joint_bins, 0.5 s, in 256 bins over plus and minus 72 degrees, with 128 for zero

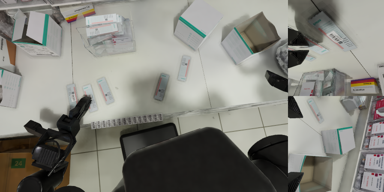R joints 25 -24 -74 -151 -6 72 88, 272 -442 201, 76 31 -57, 38 -92 1, 103. L joints 49 26 29 -140 128 26 35, 323 241 33, 72 -43 -54, 47 -28 84, 9. Camera 165 28 695, 18 -4 -98, -22 -97 0

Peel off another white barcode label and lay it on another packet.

128 128 128 128 128 128 128 255 132 127 132 128 129 131 126 29
